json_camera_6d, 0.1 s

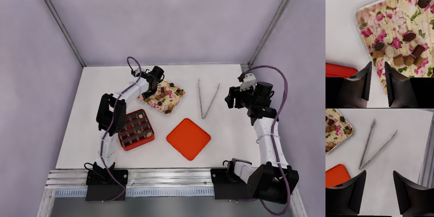R 340 -55 887, -22 -46 86, 96 -24 12, 61. L -94 -84 1064, -31 -1 95, 80 -54 26, 29. Camera 966, -2 -50 -87
{"right": {"position": [0.340, -0.055, 0.887], "rotation": [-0.150, -0.856, -0.495, 0.963, -0.239, 0.122], "gripper": 0.061}, "left": {"position": [-0.094, -0.084, 1.064], "rotation": [-0.516, -0.839, -0.174, 0.799, -0.544, 0.256], "gripper": 0.029}}

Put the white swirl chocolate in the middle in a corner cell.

{"right": {"position": [0.341, -0.055, 0.887], "rotation": [-0.151, -0.855, -0.496, 0.963, -0.240, 0.122], "gripper": 0.060}, "left": {"position": [-0.072, -0.099, 1.098], "rotation": [-0.554, -0.788, -0.270, 0.726, -0.616, 0.306], "gripper": 0.029}}
